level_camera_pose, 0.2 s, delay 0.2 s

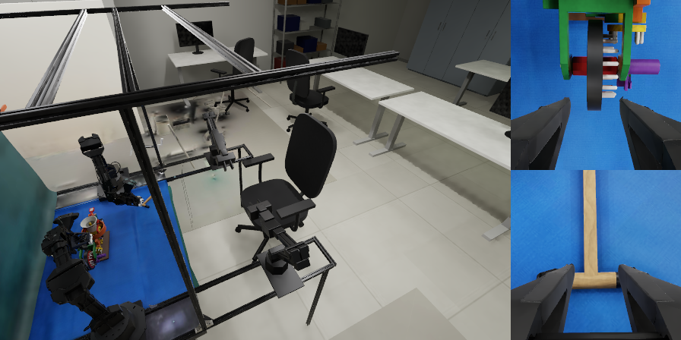R -710 1123 1078, 28 73 63, 92 -2 -39, 31. L -780 982 635, -10 96 24, 92 0 39, 34. Camera 1182, 0 63 77, 100 0 0
R322781519528573563592498461031 L305746409490596524592500539034

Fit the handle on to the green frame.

R322781521527572564592500462030 L305746409490596524592500539035
